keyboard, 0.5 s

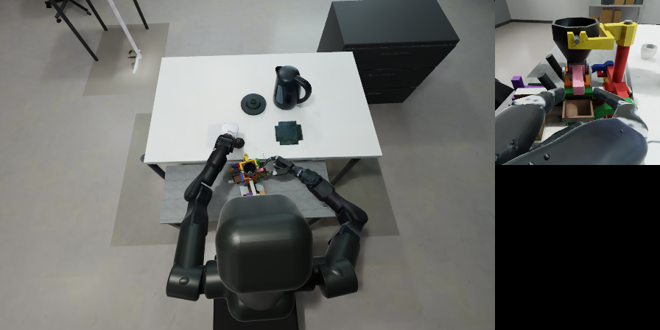R 75 1023 428, -94 25 -24, -24 1 97, 31, tips -1 98 167, -3 152 182, -10 98 117, -31 99 119, -48 100 120. L -87 1032 597, -11 99 1, 26 2 96, 45, tips -7 105 159, -6 173 167, 8 110 110, 33 113 109, 41 114 111. Camera 1092, -1 92 40, 100 2 0

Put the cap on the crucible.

R> z4 L> d12 f3 w4 i1 e1 j3 x4
